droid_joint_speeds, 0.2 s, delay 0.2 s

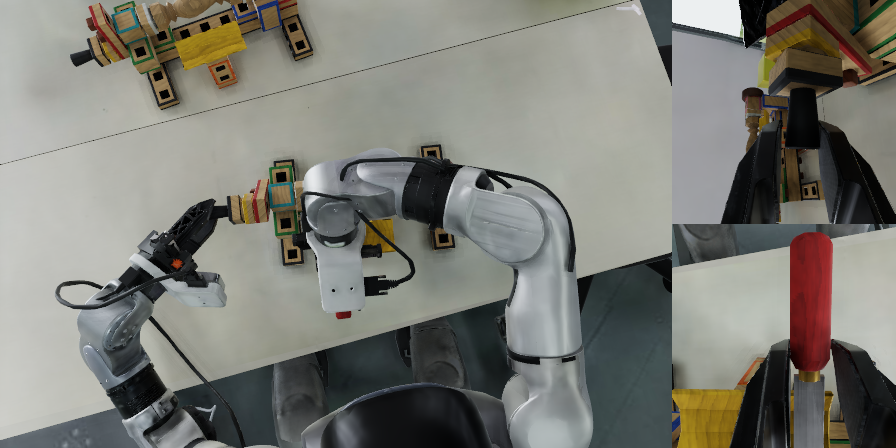R joints -115 -27 109 17 41 -32 75, 202 15 111, -40 6 -92, 11 99 2, 20. L joints -18 36 23 6 17 -52 -61, 309 154 141, 64 -73 -26, -35 4 -94, 18. Camera 146 32 834, 16 -4 -99, -22 -98 0

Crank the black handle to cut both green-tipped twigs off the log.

[0.05, -0.39, 0.07, -0.27, -0.12, -0.16, -0.04, 1.00, 0.01, -0.01, -0.01, -0.02, 0.01, 0.01, 0.00, 1.00]
